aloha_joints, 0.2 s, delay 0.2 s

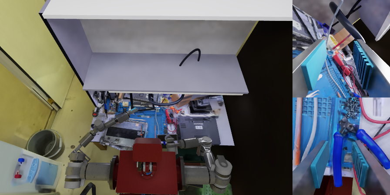R joints 145 -86 2 111 34 -103 -86, 317 -130 47, 38 2 -93, 8 -100 1, 30. L joints -99 -68 127 -92 -122 22 48, 496 111 148, 56 -83 -1, -51 -36 78, 33. Camera -91 -9 1328, 51 3 -86, 3 -100 -1
[-1.723, -1.189, 2.212, -1.598, -2.129, 0.379, 0.846, 0.45, 2.524, -1.494, 0.033, 1.938, 0.589, -1.805, -1.508, 0.40]

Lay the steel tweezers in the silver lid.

[-2.094, -1.359, 2.403, -1.194, -1.788, 0.766, 1.114, 0.46, 2.524, -1.494, 0.033, 1.938, 0.589, -1.805, -1.508, 0.41]
